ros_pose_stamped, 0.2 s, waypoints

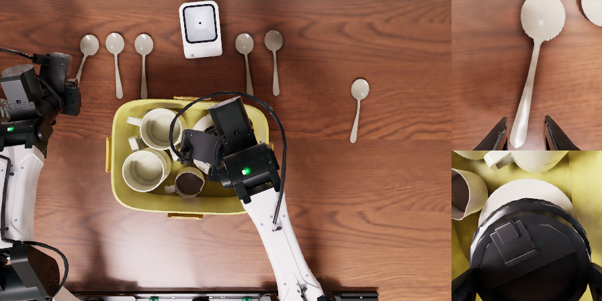R 406 -56 179, 3 23 -97, 99 -16 0, 76. L 546 298 57, 46 -8 -88, -17 -99 0, 25. Camera 458 -52 1018, -7 -1 -100, 1 -100 1
right_pose: {position: {x: 0.4062, y: -0.0556, z: 0.1788}, orientation: {x: -0.757, y: -0.643, z: -0.087, w: 0.076}}
right_gripper: {position: 0.0758}
left_pose: {position: {x: 0.5461, y: 0.2978, z: 0.0565}, orientation: {x: 0.967, y: -0.083, z: 0.240, w: 0.020}}
left_gripper: {position: 0.0246}

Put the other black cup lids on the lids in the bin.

right_pose: {position: {x: 0.4053, y: -0.0566, z: 0.1552}, orientation: {x: -0.760, y: -0.641, z: -0.082, w: 0.076}}
right_gripper: {position: 0.0355}
left_pose: {position: {x: 0.5462, y: 0.2978, z: 0.0566}, orientation: {x: 0.967, y: -0.083, z: 0.241, w: 0.020}}
left_gripper: {position: 0.0256}
